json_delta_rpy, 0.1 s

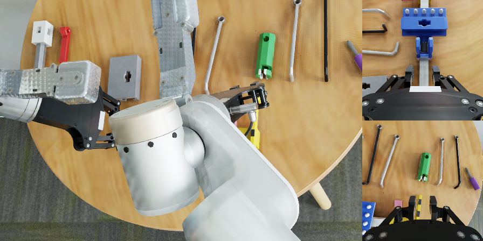R 536 -78 91, 54 -11 -84, 11 -97 21, 20. L 499 106 54, 1 -51 -86, -100 -1 -1, 25. Camera 309 -208 715, 28 31 -91, 10 -95 -29

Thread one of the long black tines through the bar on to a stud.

{"right": {"position": {"x": 8.0, "y": -10.5, "z": -1.0}, "rotation": {"roll": -2.4, "pitch": 0.8, "yaw": 0.4}, "grip": 0.27}, "left": {"grip": 0.37}}
